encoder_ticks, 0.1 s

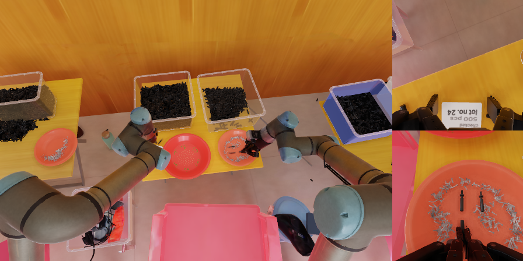R joints 89 -62 105 -133 -65 90, 582 -237 25, 0 42 -91, 100 0 0, 4. L joints 57 -54 89 -125 -90 77, 629 217 11, 0 0 -100, 94 -33 -1, 70. Camera 123 31 1129, 47 -3 -88, -7 -100 0
3062,1343,3247,535,1303,3067,4,2692,1434,3061,626,1019,2919,70

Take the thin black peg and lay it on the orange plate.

3062,1345,3248,533,1303,3067,16,2693,1435,3062,624,1019,2920,70
